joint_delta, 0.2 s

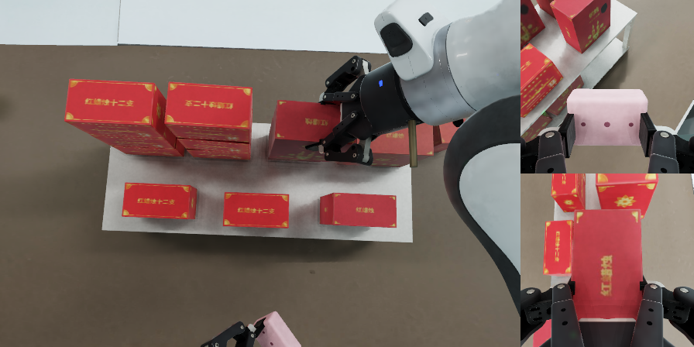R joints 12 19 5 -64 28 92 -66, 604 -79 405, -4 51 -86, 100 -5 -8, 53. L joints -31 -37 -24 -135 -22 138 13, 301 -21 376, 37 -49 -79, -79 -61 0, 54. Camera 473 13 876, 14 -3 -99, 1 -100 3

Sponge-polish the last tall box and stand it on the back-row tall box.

R505509497498478530471460 L501504499501500506501460
